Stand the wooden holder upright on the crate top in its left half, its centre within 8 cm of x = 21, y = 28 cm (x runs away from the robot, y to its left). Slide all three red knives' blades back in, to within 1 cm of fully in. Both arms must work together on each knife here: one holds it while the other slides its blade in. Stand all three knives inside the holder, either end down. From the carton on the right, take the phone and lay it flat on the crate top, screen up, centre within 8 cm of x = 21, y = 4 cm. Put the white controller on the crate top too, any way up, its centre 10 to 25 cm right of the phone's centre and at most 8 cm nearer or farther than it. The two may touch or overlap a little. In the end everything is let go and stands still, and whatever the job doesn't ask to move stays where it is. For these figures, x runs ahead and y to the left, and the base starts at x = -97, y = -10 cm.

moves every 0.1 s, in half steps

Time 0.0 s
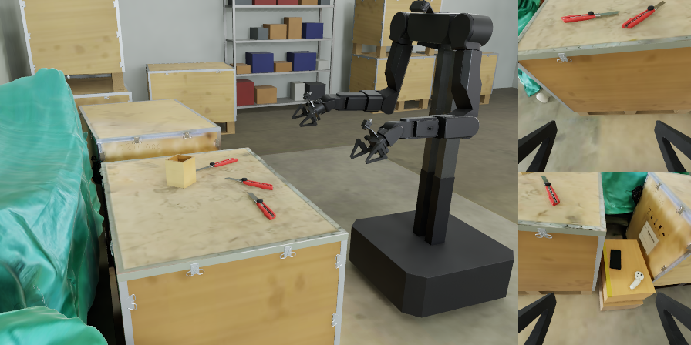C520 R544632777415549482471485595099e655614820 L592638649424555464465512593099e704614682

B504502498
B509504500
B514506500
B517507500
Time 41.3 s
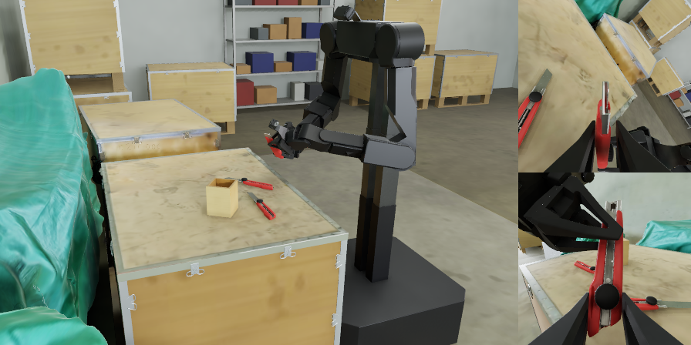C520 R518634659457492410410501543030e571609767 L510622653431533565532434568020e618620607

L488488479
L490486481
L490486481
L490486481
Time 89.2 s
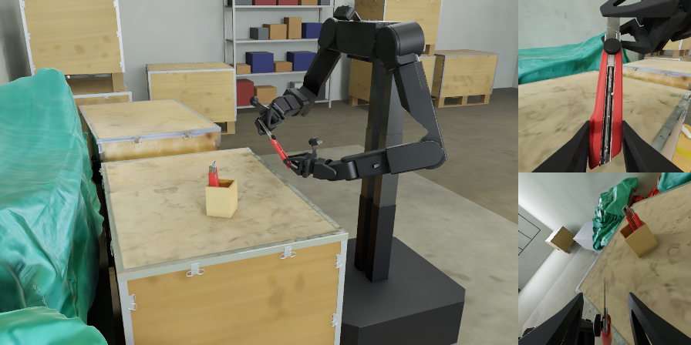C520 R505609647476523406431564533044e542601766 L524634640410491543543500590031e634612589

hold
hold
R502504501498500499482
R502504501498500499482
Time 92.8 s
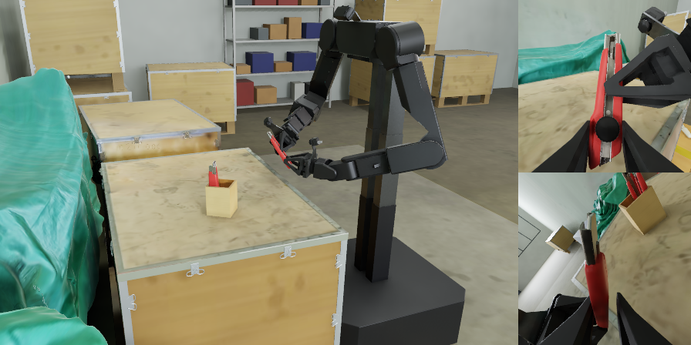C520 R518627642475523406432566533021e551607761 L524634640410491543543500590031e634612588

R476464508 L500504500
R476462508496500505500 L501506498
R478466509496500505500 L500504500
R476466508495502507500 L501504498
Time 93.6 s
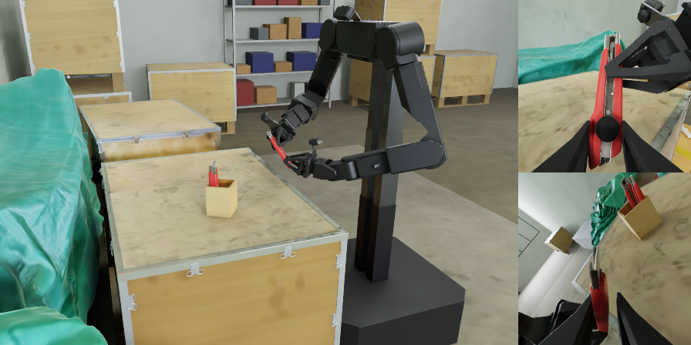C520 R515623644475522406433566534021e550606763 L524634640410491543543500590031e634612588

R486480504
R486480504
R486480504
R491482501
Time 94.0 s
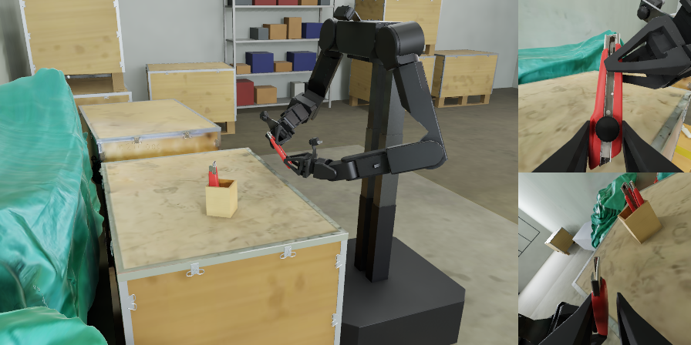C520 R514622644474521406432565533021e549606763 L524634640410491543543500590031e634612588

R496490501
R500496500
hold
hold
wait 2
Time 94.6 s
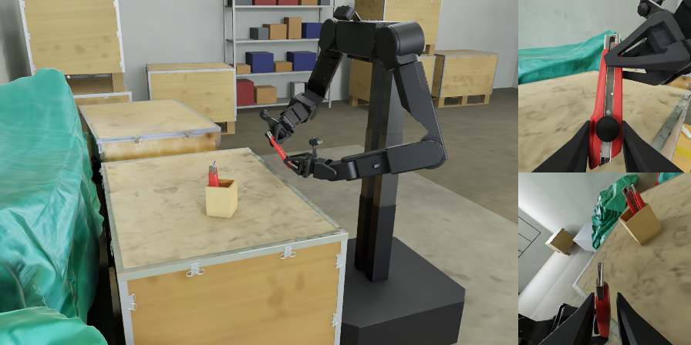C520 R514621644474521406431565533021e549605763 L524634640410491543543500590031e634612588

R500502500500500500479
R500502500500500500479 L500500500
R497504501500500500489 L500502500
R497504501500500500489
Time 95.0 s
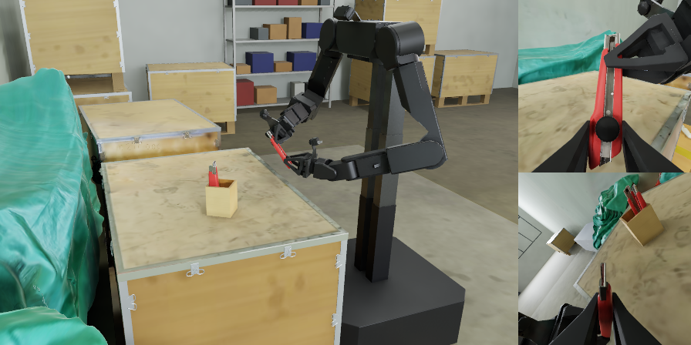C520 R514620644475520405431565532012e549605763 L524634640410491543543500590031e634612588

R497504501500500500489 L499502502501500498520
R497506501 L500500500500500500520
R498504499 L500502500500500500516
hold
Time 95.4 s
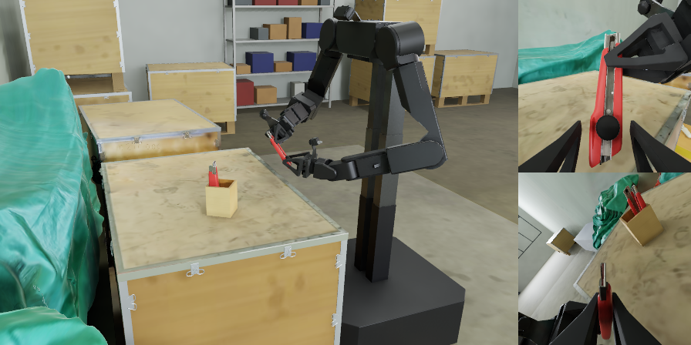C520 R514620644475520405431565532012e548605764 L524634640410491543543500590049e634612588

R497496501 L505506498
R494488504 L510508495
R483474505501500503490 L521516484
R478460503502498505490 L532522475
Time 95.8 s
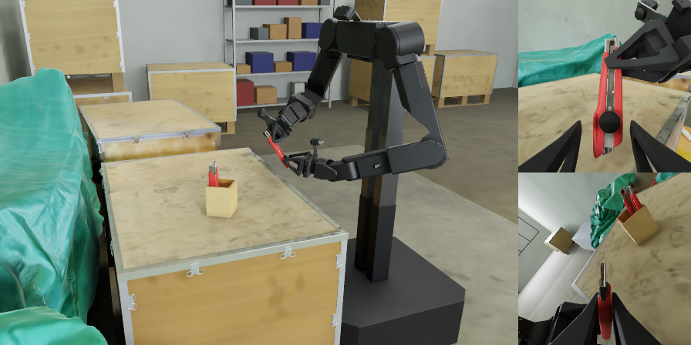C520 R511619645475523406432565534012e547604764 L525633639410489543543501590049e635611587

R475446481499490515490 L542526460
R473450463499484521490 L541522445
R469464449504480525490 L539514433
R471484439508480524490 L536508430
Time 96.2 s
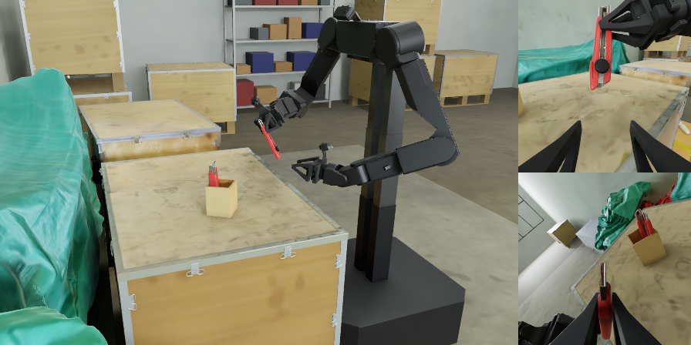C520 R504608639482520404419553526012e536601759 L532635629410490543543500590049e640606581

R471492432509480522490 L537504432
R471492432508478524490 L537502432
R465494437510478527490 L537504432
R463500438510480525490 L537504432
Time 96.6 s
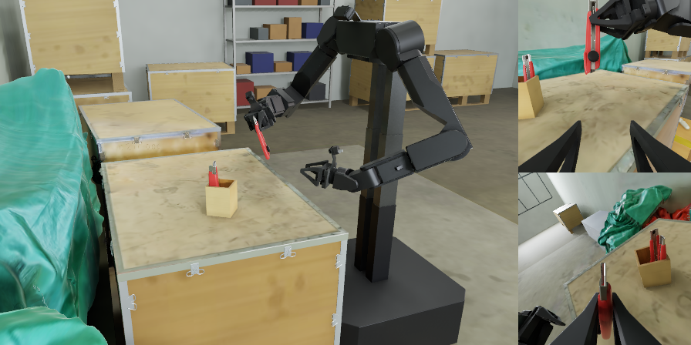C520 R498603627493522403408535515012e523596748 L539634617410489543544500590049e645599574

R458506438511480523490 L535504432
R456510438513480524490 L537506431
R451514440512482526490 L536508430
R451514440510480525490 L537508431
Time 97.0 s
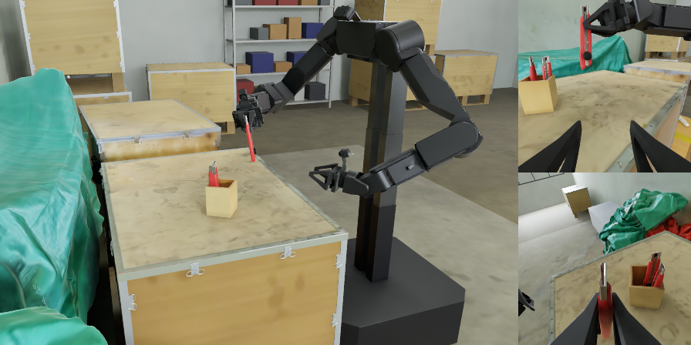C520 R490601616504527404401516501012e511588736 L545633605411489544544500590049e648592567

R452516443511482523490 L536508430
R452516445513484524490 L538508429
R465514460509488516490 L536508430
R478516473507494509490 L533508437498496495500e516472485
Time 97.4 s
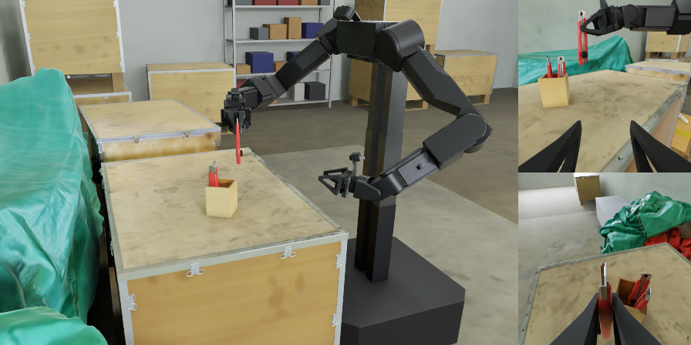C520 R482600607509532406400501491012e503580724 L551633593411490544544500590049e650585562

R490522486507496505490 L526510452e513482492
R501522492 L522508461
R503514492 L518506466
R506510494 L517506466
